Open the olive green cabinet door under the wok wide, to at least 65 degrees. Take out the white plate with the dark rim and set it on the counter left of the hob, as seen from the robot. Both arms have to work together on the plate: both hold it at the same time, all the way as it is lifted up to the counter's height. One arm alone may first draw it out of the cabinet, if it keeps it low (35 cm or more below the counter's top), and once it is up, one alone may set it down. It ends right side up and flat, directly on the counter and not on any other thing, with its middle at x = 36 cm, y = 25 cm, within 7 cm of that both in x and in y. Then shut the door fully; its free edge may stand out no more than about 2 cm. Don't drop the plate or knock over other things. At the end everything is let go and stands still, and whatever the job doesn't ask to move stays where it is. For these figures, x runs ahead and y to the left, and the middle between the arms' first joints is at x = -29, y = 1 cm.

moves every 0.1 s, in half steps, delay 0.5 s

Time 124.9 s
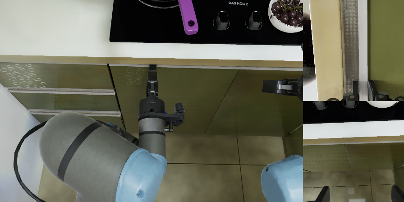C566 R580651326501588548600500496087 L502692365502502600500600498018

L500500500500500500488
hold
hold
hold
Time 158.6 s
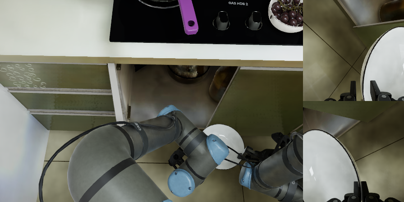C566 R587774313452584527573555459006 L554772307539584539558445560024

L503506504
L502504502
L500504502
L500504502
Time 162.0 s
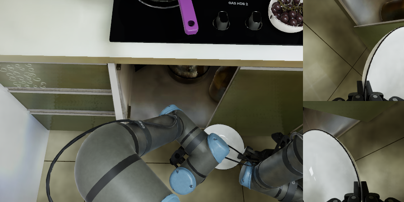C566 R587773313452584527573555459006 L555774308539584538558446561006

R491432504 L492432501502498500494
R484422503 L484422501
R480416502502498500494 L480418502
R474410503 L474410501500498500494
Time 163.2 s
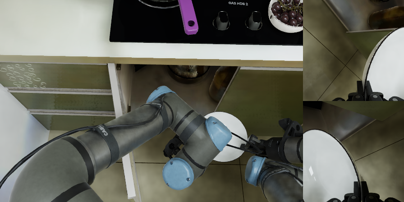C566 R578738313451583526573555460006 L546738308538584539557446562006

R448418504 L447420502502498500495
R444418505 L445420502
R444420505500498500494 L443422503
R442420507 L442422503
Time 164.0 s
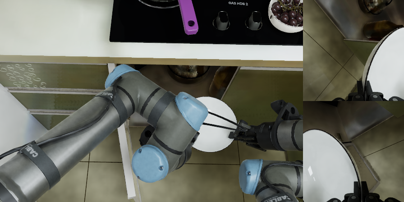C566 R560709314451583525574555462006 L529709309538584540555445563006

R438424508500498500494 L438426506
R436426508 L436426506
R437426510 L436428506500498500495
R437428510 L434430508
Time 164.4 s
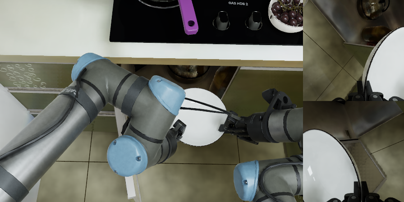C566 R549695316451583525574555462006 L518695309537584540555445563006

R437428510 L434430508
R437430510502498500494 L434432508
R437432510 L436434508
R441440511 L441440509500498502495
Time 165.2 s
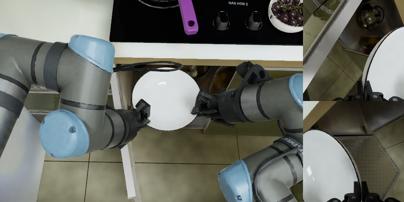C566 R526670319450583524575555464006 L495670312537584540554445564006

R469468506 L467470506
R478478504 L476478504
R485482505 L482482503
R493490503 L490490502
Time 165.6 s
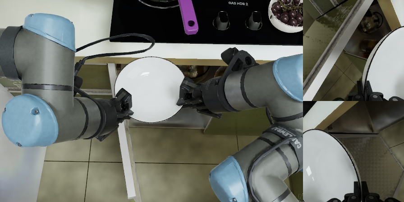C566 R517661320450584524575555464006 L486661313537584540554446564006

R496494503 L494496501
hold
hold
hold
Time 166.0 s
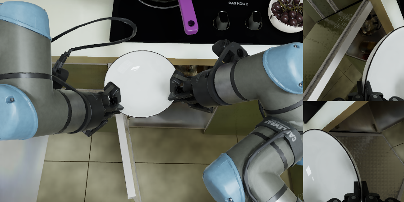C566 R513656321450583524575555464006 L482657314537584540554446564006

R502498500500500500524
R502496500500500500524
R504494499500500500524
R504492499500498500513
R507488497
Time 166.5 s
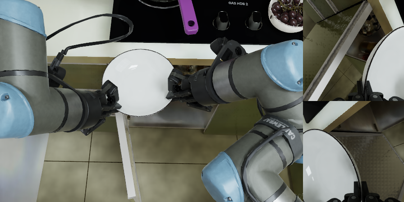C566 R512656321450583524575555464006 L481656315537584540554446564006

R509482494
R515474491
R520466490
R527458483
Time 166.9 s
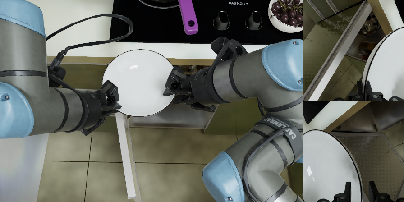C566 R513655321450584524575555464029 L481656314536584540554446564006

R530454476
R532452465
R533452459
R534454455
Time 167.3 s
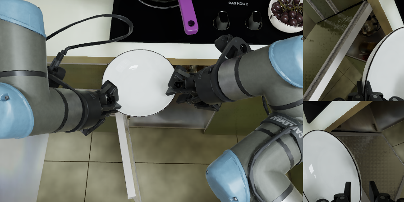C566 R515651320450584523576555464029 L481656314536584540554446564006

R534456455
R531462461
R528466466
R521472474
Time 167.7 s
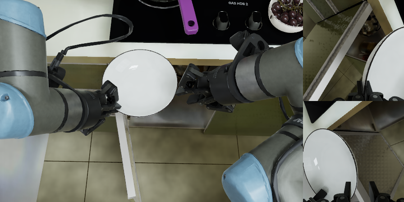C566 R521643315450584523576555464029 L481656315536584540554446564006

R516478477
R508488486
R503494493
hold
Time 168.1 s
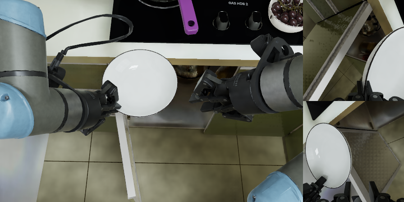C566 R526636308450584523576555464029 L481656315536584540554446564006

hold
hold
hold
L492500514500494500495
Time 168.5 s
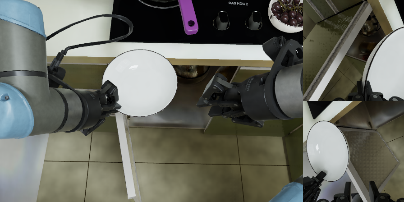C566 R528634305450584523576555465029 L481656315536584540554446564006

L472504554498480500495
L439510609496460503495
L406520660496444503495
L383526689496432503495
L369534702500426500495
L366538696502426500495
L372540675504432499495
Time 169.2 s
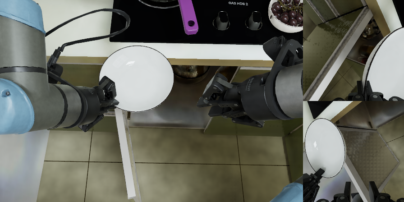C566 R528634305450584523576555465029 L476657323531585543547447570006

L394534638504444499495
L431522588504464499495
L469512539502484500495
L494502509
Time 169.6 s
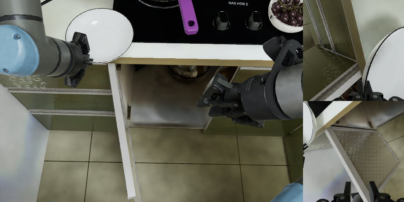C566 R528634305450584523576555465029 L454662358509585552513447584006

hold
hold
hold
L500502502
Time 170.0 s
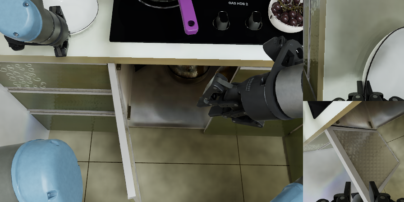C566 R528634305450584523576555465029 L440667376496584554490446583006

L500504502
hold
L500504500
L500506500
L500506500
L500504500
L502506500
L502506500
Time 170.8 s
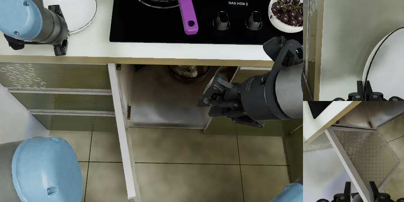C566 R528634305450584523576555465029 L439668376495584554490446583006

L502504500
L500504500
hold
L500504500
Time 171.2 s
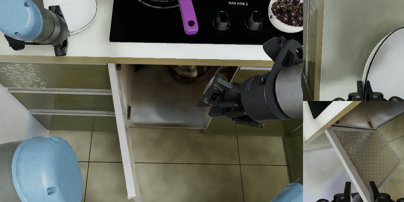C566 R528634305450584523576555465029 L439668376495584554490446583006

L500504500
L500504498
L500500500
L500500500
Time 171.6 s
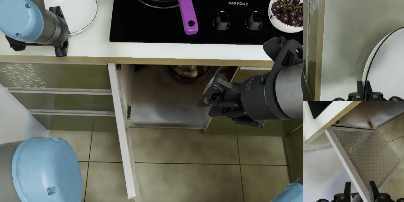C566 R528634305450584523576555465029 L440669376495584554490446583006

hold
hold
hold
L500500500500500500523
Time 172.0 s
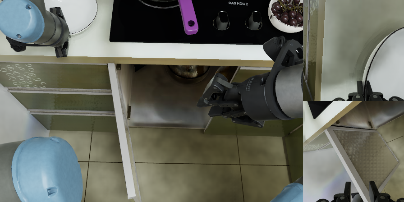C566 R528634305450584523576555465029 L440670376495584554490446583006

L500498500500500500523
L500496498500500500523
L501494496500500500511
L500488492
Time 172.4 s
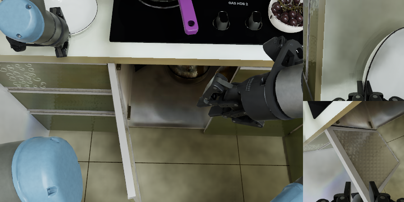C566 R528634305450584523576555465029 L440670377495584554490446583006

L500482490
L501472484
L500466480
L502458469
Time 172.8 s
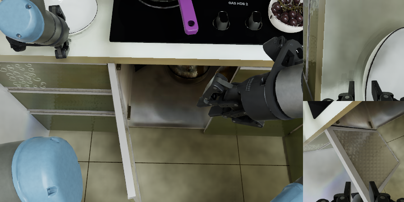C566 R528634305450584523576555465029 L440669376495584554490446583029

L501454461
L499452453
L499454449
L499460451
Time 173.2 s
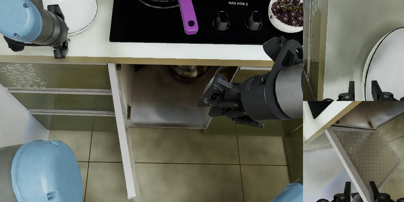C566 R528634305450584523576555465029 L440665374495584554490446583028

L500468455
L498476466
L499480472
L499488486
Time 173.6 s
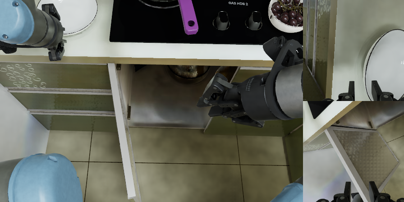C566 R528634305450584523576555465029 L440657366495584554490446583028

L501494494
L500500500
hold
L501504496
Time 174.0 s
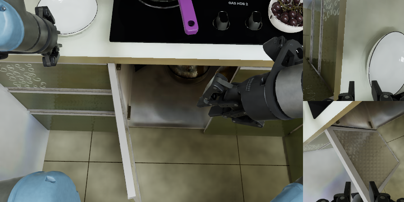C566 R528634305450584523576555465029 L440652360495584554490446583028

L504516487498508500500
L507532474496516501500
L511550461494526501500
L519564448496530499500
L525574436496536499500
L533582427498540498500
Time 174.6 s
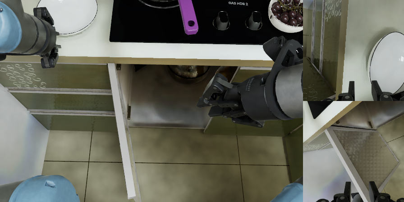C566 R528634305450584523576555465029 L440653358496584554491446584028

L540588419500544498500
L549592413503546495500
L554592410507546493500
L561590411509544494500
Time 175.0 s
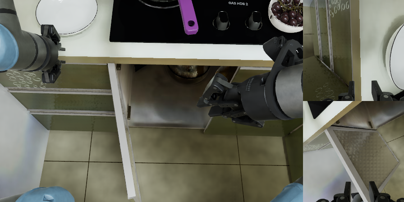C566 R528634305450584523576555465029 L443663349506586551506449586028

L563584415513540493500
L564576421515538493500
L562568429517534493500
L558558438517528495500
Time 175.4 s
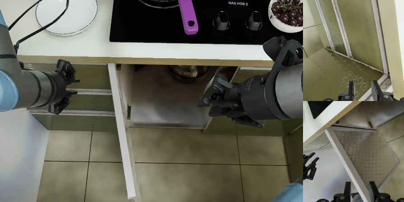C566 R528634305450584523576555465029 L451680334522585548529447580028

L552546450515522495500
L538534462511516496500
L524520477508510499500
L510510490
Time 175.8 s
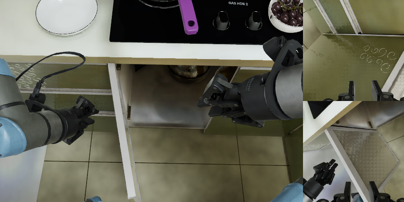C566 R528634305450584523576555465029 L463694319538579548544439566028

hold
hold
hold
hold
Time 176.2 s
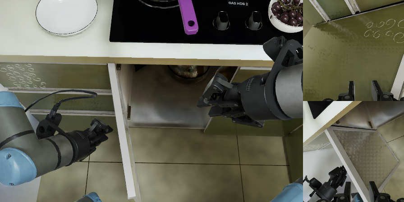C566 R528634305450584523576555465029 L470701312545575549550433556028

L504500501
L511500502
L511498504
L511498504
L507500503
L509500502
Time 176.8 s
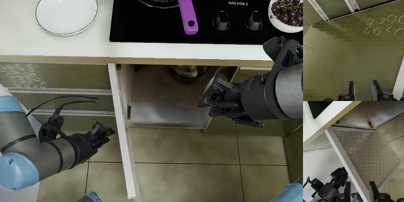C566 R528634305450584523576555465029 L471701312545574550550433555028

L507500503
L509498504
L511500504502498498500
L511500504
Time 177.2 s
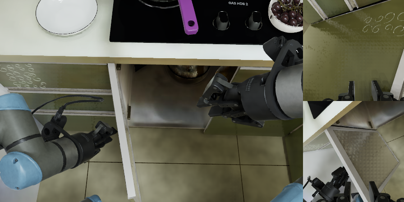C566 R528634305450584523576555465029 L473701312545574550550433555028

L513500504
L515500503
L517500505502500500500
L520500506504498497500
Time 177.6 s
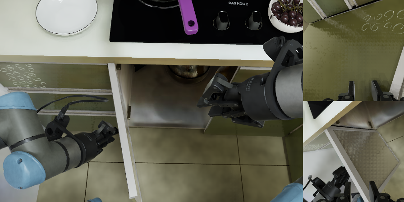C566 R528634305450584523576555465029 L475701312545574550550433555028

L522500508
L522498510504498497500
L525500512504498497500
L527500511506498497500
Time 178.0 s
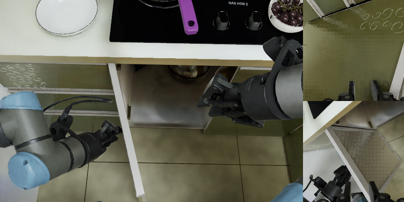C566 R528634305450584523576555465029 L477702313545573550549432555028

L529500513
L529500515504498497500
L530500517504496497500
L530500517506496497500
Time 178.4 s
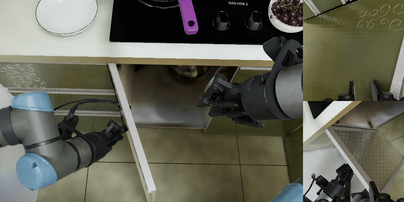C566 R528634305450584523576555465029 L482702314546571553547430554028

L530498517506498497500
L528500517506498497500
L523500514
L521500516504498497500
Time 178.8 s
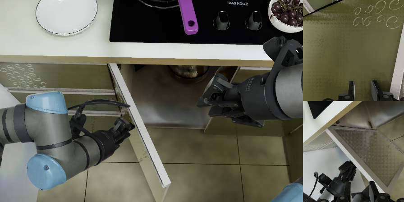C566 R528634305450584523576555465029 L487702317547569555544428553028

L522500518
L524500522503498495500
L526500521504496497500
L527500523506496497500
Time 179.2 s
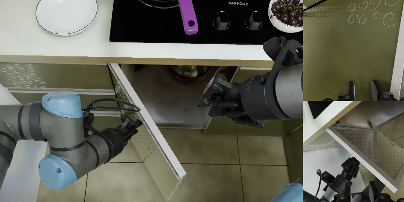C566 R528634305450584523576555465029 L492702319547567558542425551028

L527498523506496497500
L520498519
L518498519504498497500
L518500521504498497500
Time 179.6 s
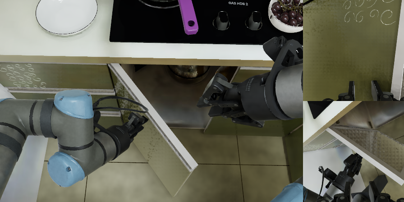C566 R528634305450584523576555465029 L496703323548565559540424551028

L521500526506498497500
L521500526506498497500
L522500528506498497500
L522500528504496497500
